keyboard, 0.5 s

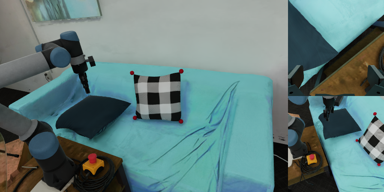R -384 460 901, -2 100 1, 35 2 -94, 85. Camera 905, -8 52 85, 99 15 0

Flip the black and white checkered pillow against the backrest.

> d39 f27 w36 i1 q2 l2
